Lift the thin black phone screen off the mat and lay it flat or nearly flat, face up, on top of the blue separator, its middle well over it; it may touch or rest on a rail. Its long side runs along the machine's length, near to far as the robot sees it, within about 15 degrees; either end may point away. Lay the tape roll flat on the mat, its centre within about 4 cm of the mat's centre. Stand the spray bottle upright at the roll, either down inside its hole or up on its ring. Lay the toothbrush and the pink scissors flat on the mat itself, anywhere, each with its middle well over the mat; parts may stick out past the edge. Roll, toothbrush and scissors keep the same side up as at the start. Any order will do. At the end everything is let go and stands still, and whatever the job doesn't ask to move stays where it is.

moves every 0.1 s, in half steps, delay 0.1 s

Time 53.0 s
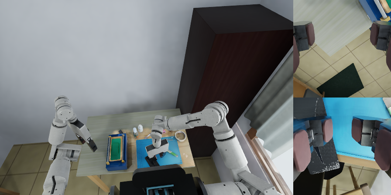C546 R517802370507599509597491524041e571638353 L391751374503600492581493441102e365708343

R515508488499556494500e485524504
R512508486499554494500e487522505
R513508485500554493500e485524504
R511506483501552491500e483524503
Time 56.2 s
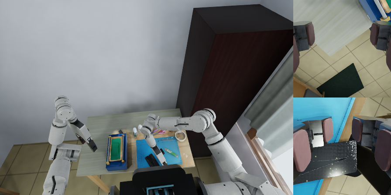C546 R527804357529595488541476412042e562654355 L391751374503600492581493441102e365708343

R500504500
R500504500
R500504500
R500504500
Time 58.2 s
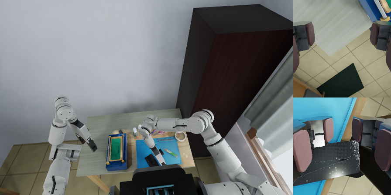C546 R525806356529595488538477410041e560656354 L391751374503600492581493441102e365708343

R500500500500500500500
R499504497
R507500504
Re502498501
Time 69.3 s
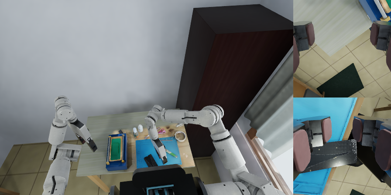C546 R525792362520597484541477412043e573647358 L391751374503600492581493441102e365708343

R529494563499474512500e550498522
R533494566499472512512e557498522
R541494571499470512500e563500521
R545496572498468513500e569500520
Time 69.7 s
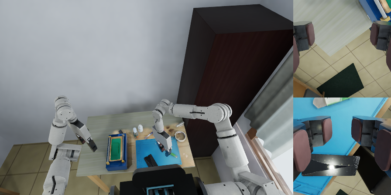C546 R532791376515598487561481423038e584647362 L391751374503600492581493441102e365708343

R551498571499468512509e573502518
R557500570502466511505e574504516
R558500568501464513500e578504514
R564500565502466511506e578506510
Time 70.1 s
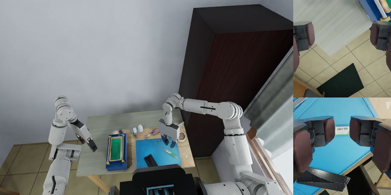C546 R543790392509599491581487443038e599647366 L391751374503600492581493441102e365708343

R568502563503468509505e578508507
R570504557502466508500e574510505
R569506554503468507500e572512501
R568508549504470508510e572512498
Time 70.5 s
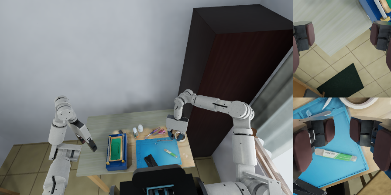C546 R557791405505600495594494467040e614649368 L391751374503600492581493441102e365708343

R567510541503470507500e568510496
R563508536504472505500e559512494
R559510530505476503512e555512494
R551508525503480502500e546510493
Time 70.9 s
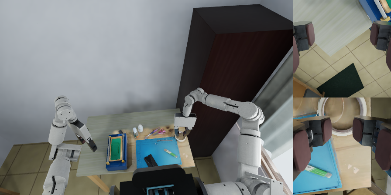C546 R571793414502600499599498489044e628651367 L391751374503600492581493441102e365708343

R545508519501482503500e539510493
R536506515501486503510e533508494
R525504510502490501500e523506494
R514502505e514502497
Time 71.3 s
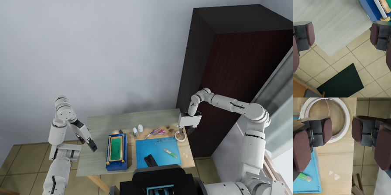C546 R579794417500600500600500502039e635653366 L391751374503600492581493441102e365708343

R506502502500498500507e506500499
R502500501500500500508
hold
hold
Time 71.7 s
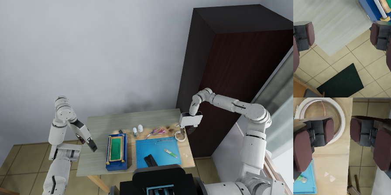C546 R581795418500600500600500504036e636654365 L391751374503600492581493441102e365708343

R500500500500500500509
hold
hold
R500500500500500500512
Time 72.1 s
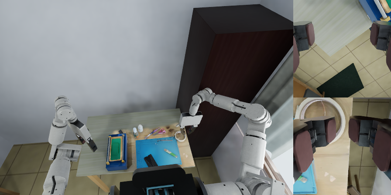C546 R581795418500600500600500504045e636654365 L391751374503600492581493441102e365708343

hold
hold
R500500500500500500507
hold
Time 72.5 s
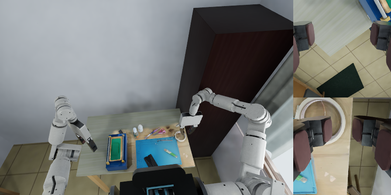C546 R581795418500600500600500504044e636654365 L391751374503600492581493441102e365708343

hold
R500500500500500500506
R500500500500500500508
hold
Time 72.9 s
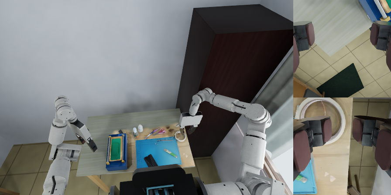C546 R581795418500600500600500504041e636654365 L391751374503600492581493441102e365708343

hold
R500500500500500500511
hold
hold
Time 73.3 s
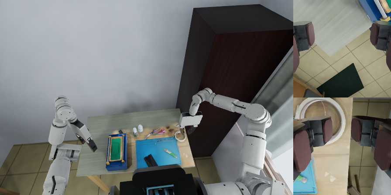C546 R581795418500600500600500504037e636654365 L391751374503600492581493441102e365708343

R500500500500500500510
hold
hold
R500500500500500500507
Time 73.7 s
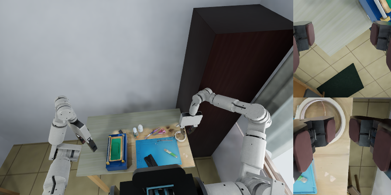C546 R581795418500600500600500504038e636654365 L391751374503600492581493441102e365708343

hold
hold
R500500500500500500505
R500500500500500500508
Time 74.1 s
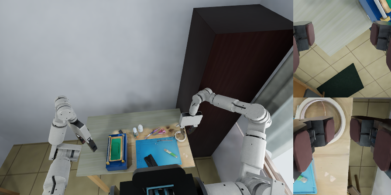C546 R581794418500600500600500504041e636654365 L391751374503600492581493441102e365708343

hold
hold
R500500500500500500511
hold
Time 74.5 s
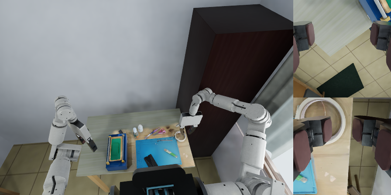C546 R581794418500600500600500504045e636654365 L391751374503600492581493441102e365708343

hold
R500500500500500500506
R500500500500500500505
hold
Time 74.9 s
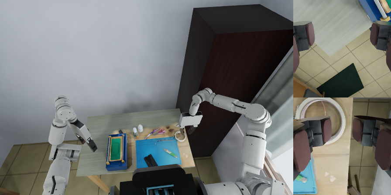C546 R581794418500600500600500504041e636654365 L391751374503600492581493441102e365708343

R500500500500500500505
R500500500500500500509
hold
hold
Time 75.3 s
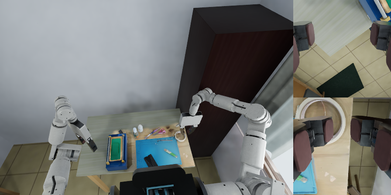C546 R581794418500600500600500504036e636654365 L391751374503600492581493441102e365708343

R500500500500500500511
hold
hold
R500500500500500500508
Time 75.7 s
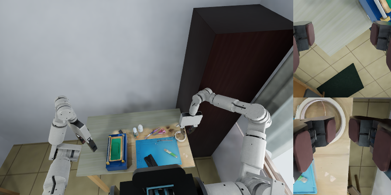C546 R581794418500600500600500504037e636654365 L391751374503600492581493441102e365708343

R500500500500500500506
hold
hold
R500500500500500500509
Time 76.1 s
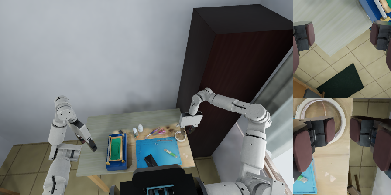C546 R581794418500600500600500504040e636654365 L391751374503600492581493441102e365708343

hold
hold
R500500500500500500511
hold
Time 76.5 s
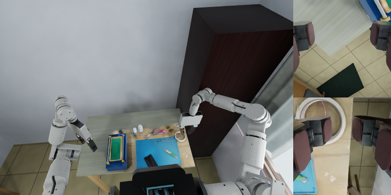C546 R581794418500600500600500504044e636654365 L391751374503600492581493441102e365708343

hold
R500500500500500500506
R500500500500500500506
hold
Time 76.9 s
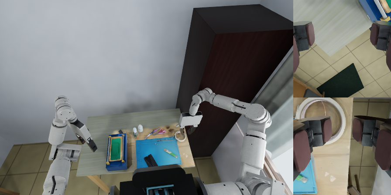C546 R581794418500600500600500504042e636654365 L391751374503600492581493441102e365708343

hold
R500500500500500500510
hold
hold
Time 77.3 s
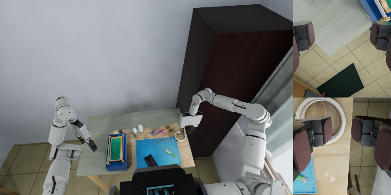C546 R581794418500600500600500504034e636654365 L391751374503600492581493441102e365708343

R500500500500500500508
hold
hold
R500500500500500500506
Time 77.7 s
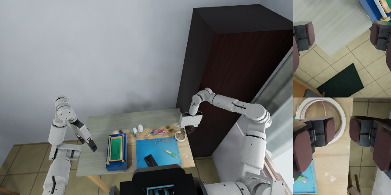C546 R581794418500600500600500504037e636654365 L391751374503600492581493441102e365708343

R500500500500500500507
hold
hold
R500500500500500500511
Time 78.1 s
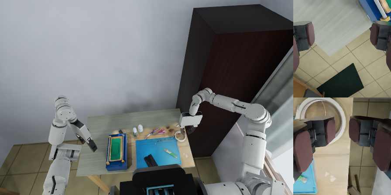C546 R581794418500600500600500504039e636654365 L391751374503600492581493441102e365708343

hold
hold
R500500500500500500508
hold
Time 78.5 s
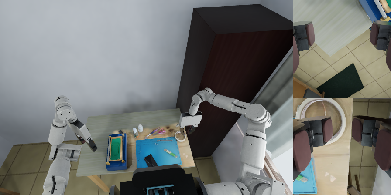C546 R581794418500600500600500504044e636654365 L391751374503600492581493441102e365708343

hold
R500500500500500500506
R500500500500500500507
hold
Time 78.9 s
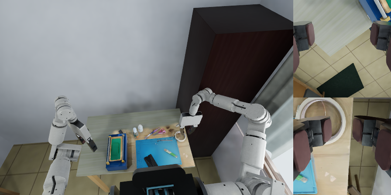C546 R581794418500600500600500504041e636654365 L391751374503600492581493441102e365708343

hold
R500500500500500500512 L529480496503510492460
L559462492504522483460
L541474496502514489482e489476502
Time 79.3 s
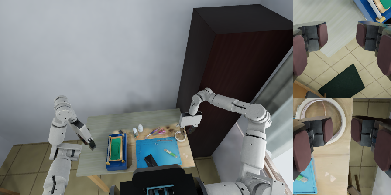C546 R581794418500600500600500504037e636654365 L396748373506600492577491437061e366707344

R500500500500500500510 L509494501501502498480e477484494
L496500499
L500500500
R500500500500500500506
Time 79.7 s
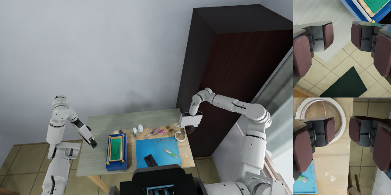C546 R581794418500600500600500504038e636654365 L399746373509599493574489434041e365704344

hold
hold
hold
R500500500500500500510
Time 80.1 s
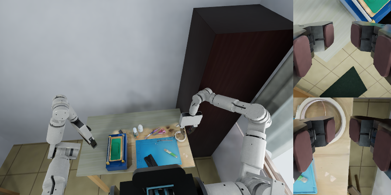C546 R581794418500600500600500504039e636654365 L399746373509599493574489434040e365704344

hold
hold
R500500500500500500510
hold
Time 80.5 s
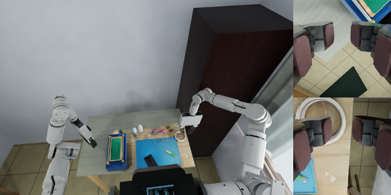C546 R581794418500600500600500504044e636654365 L399746373509599493574489434040e365704344

hold
R500500500500500500507
R500500500500500500508
hold
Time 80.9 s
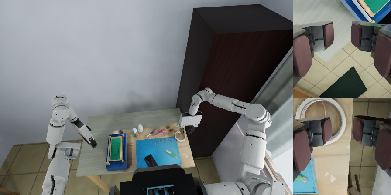C546 R581794418500600500600500504041e636654365 L399746373509599493574489434039e365704344

hold
R500500500500500500510
hold
hold
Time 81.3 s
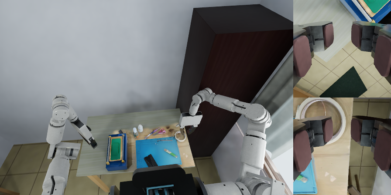C546 R581794418500600500600500504036e636654365 L399746373509599493574489434039e365704344

R500500500500500500510
hold
hold
R499500502500500500506
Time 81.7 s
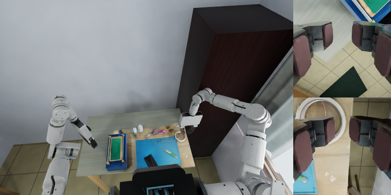C546 R581794418500600500600500504036e636654365 L399746373509599493574489434041e365704344

R500500500500500500508
L515506503498502499500e506502502
L563526511498504496500e525510510
R499500502500500500509 L621554517495508494500e549524517
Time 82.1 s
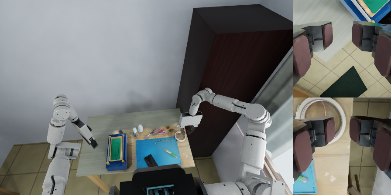C546 R581794418500600500600500504040e636654365 L402747374509599493574488433042e367705345

L673578516493512493500e572532522
L713596507494514491500e589540522
R500500500500500500508 L741610490495518489500e604544518
L760616469496520488500e616546511
